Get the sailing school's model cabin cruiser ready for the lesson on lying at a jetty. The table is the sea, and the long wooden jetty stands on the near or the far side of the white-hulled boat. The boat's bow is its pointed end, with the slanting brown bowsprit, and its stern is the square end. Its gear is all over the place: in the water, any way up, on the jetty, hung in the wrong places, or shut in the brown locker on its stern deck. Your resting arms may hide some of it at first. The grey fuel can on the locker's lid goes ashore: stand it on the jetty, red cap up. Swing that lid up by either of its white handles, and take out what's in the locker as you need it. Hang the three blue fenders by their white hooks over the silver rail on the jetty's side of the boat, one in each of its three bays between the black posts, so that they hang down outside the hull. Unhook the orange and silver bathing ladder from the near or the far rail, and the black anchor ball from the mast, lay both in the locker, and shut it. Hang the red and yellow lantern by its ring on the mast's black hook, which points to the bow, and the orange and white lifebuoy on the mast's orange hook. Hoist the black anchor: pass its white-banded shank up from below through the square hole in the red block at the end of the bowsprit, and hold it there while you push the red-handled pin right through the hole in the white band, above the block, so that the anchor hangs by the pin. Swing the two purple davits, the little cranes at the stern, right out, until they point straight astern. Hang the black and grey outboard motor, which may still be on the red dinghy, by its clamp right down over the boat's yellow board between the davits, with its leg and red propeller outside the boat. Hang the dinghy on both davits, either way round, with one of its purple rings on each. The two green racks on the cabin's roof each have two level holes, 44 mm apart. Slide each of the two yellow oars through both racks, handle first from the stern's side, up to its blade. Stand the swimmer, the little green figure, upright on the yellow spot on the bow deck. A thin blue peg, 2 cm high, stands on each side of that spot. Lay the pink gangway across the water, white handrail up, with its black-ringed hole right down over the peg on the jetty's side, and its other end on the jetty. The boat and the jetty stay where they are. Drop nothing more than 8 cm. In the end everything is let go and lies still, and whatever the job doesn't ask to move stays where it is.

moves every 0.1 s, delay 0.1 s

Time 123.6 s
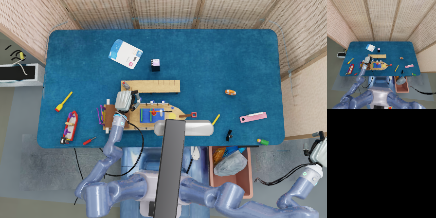C580 R654766260479582554558466574038e601692193 L467817313572569511500484599012e414790204

L497507499500501498492e491496502
L497508499
L499507499
L498508499
L499507499e497499501
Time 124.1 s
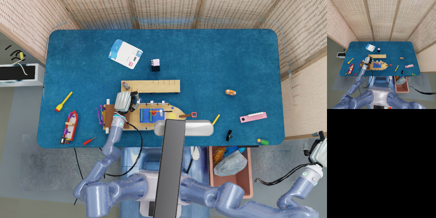C580 R654766260479582554558466574038e601692193 L467820312573568510501484599012e413789204

L499507499e492496506
L499509500499500502492
L498508500
L499506500497500500492
L500500500500500500492
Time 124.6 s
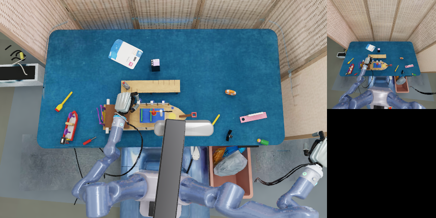C580 R654766260479582554558466574038e601692193 L467823312574567509501486599012e412789205

L500500500500500500492
hold
hold
hold
hold
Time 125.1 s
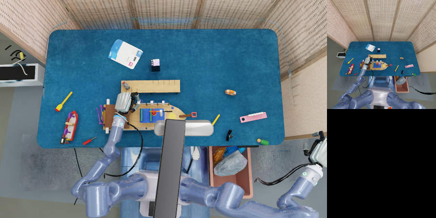C580 R654766260479582554558466574038e601692193 L467823312574567509501486599012e411788206

L500500500500500500524
L500500500500500500524
L500500500500500500515
L500500500500500500505
hold
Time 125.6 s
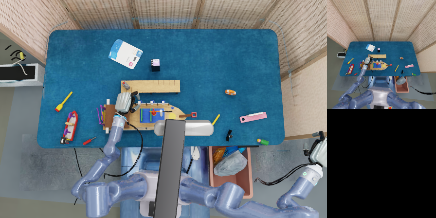C580 R654766260479582554558466574038e601692193 L467823312574567509501486599027e410788206

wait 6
L491492499
L482484498
L472480498499498502500
L469480497499497503500e465472506
L467483497498495505500e468471507
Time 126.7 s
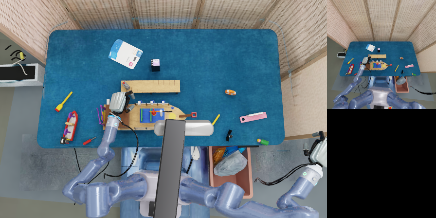C580 R654766260479582554558466574038e601692193 L459817311573567509499487599027e403782207

L465489496496494508500
L465489496495493507500
L478493498497495504500
L478495498498494504500
L471495497497493506500
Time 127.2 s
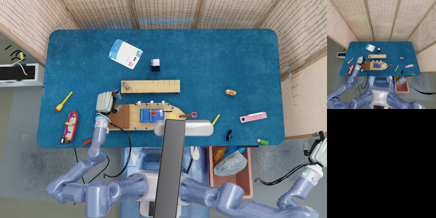C580 R654766260479582554558466574038e601692193 L444811310565575512491492599027e391771209

L463493498496491507500
L477495499497495504500
L478497499498495504500
L470498498497493505500
L462498498496490506500e490481506
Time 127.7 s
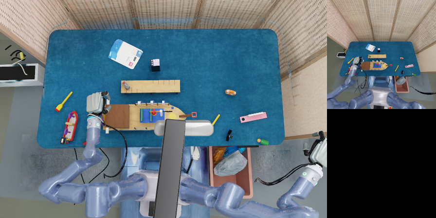C580 R654766260479582554558466574038e601692193 L429809308555582515478497598027e387764210

L477499499497494504500e493486506
L478500500498495505500
L470502499497493505500
L464503499496491506500
L465505500496491505500
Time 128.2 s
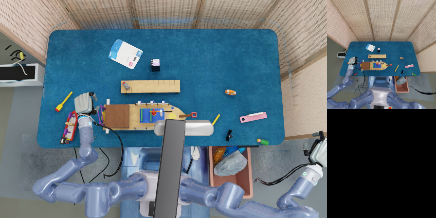C580 R654766260479582554558466574038e601692193 L413809307545588517465500594027e384758212

L465506500497491505500
L465506499497491505500e496489507
L466508500496491505500e497490509
L465511500496492506500
L465512500496491505500
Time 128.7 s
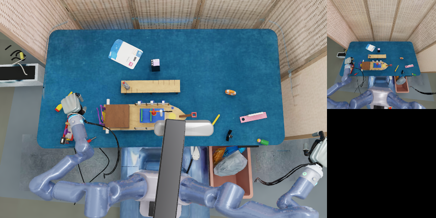C580 R654766260479582554558466574038e601692193 L396813307535592517451502587027e383755215

L479507500497495503500
L481508500498495503500
L473512501497493504500
L467516499496491505500
L481510500498495503500
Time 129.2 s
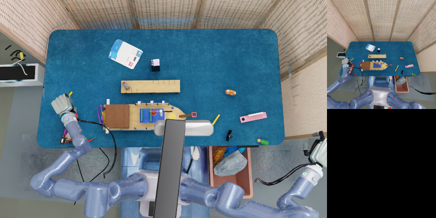C580 R654766260479582554558466574038e601692193 L381819307526595516440503580028e383756218

L481511500498495502500e501499508
L474515501497494503500e502501511
L468517499496492505500
L483511500498496503500
L485513500498496503500
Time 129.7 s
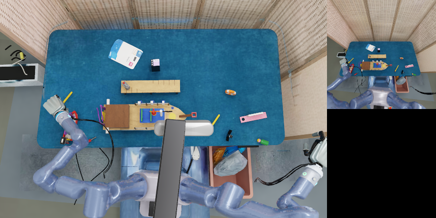C580 R654766260479582554558466574038e601692193 L370825307519597514432503574028e385757222

L476517501497494504500
L472520500496493504500
L476519500497494503500
L480518500497495503500
L483515500498496503500
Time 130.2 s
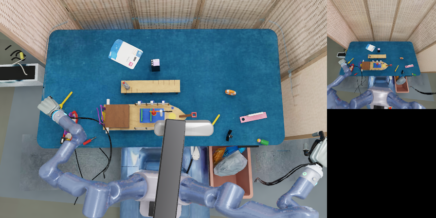C580 R654766260479582554558466574038e601692193 L358833306512599510425502566028e388761227

L487512501499497502500
L490510500498497502500
L495506501
L497505501
L495505500500499501500
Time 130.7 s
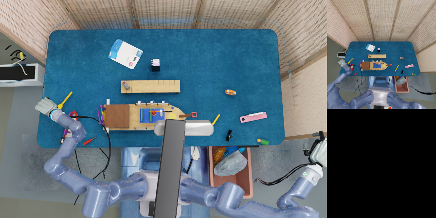C580 R654766260479582554558466574038e601692193 L352839306508599508421501562028e391764231

L494505500499498501500
L496505501
L496505500500499501500
L495505500
L496504500499499501500
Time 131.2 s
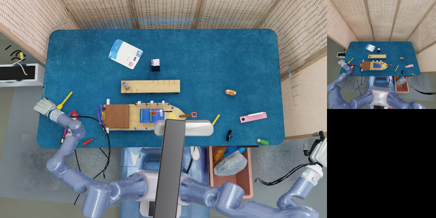C580 R654766260479582554558466574038e601692193 L349841306506600507420500560028e393766232

L498502501
hold
hold
hold
hold
L501500500500500500515
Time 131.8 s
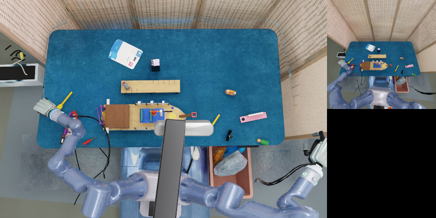C580 R654766260479582554558466574038e601692193 L348841306505600507419500559028e393766233

L500500500500500500515
L500500500500500500509
hold
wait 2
L501508500
L501516501
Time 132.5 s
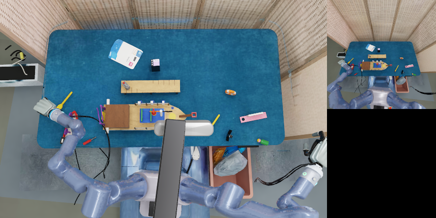C580 R654766260479582554558466574038e601692193 L348842306505600507419500559039e394767234

L502512501
L502509502
L500510501
L502512501
L502508501
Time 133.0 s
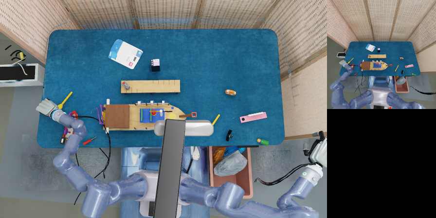C580 R654766260479582554558466574038e601692193 L348848307505600507419500559039e397770236

L501506501
L500506501
L501507501
L501505501
L501504501
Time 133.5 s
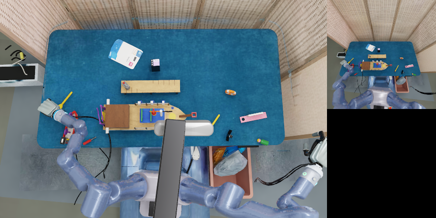C580 R654766260479582554558466574038e601692193 L349852307506600507419501559039e400772237

L500504501
L501503501
hold
hold
hold
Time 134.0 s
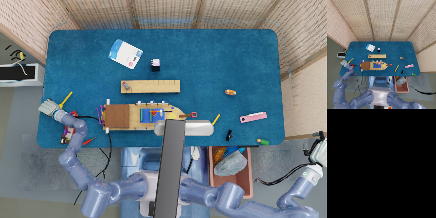C580 R654766260479582554558466574038e601692193 L349852307505600507419500559039e401773238

L501502500500501499491
L501504500500501499491
L501504500500500500481
L501504499500500500481
L501503500500500499485
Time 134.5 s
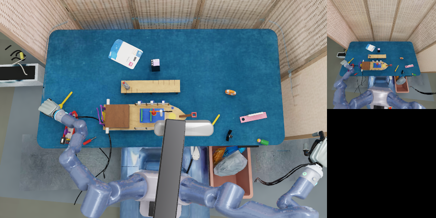C580 R654766260479582554558466574038e601692193 L348853307505600507419500559024e402773238

L501502500500500499486
L501502499500500499491
L501502499500500499491
L501502499500500499491
L501502499
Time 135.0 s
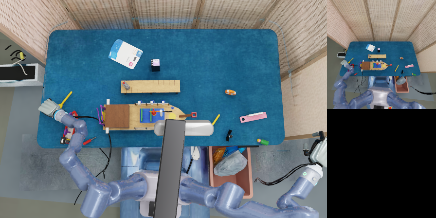C580 R654766260479582554558466574039e601692193 L348853307505600507420500559022e400772237

L501502499
L501502499
L501502499
L501502499
L501502499
L501502499
L501490499
L501478499
L500467499
L502464496501500501490
L518467494501502500490
L529470491500504500490
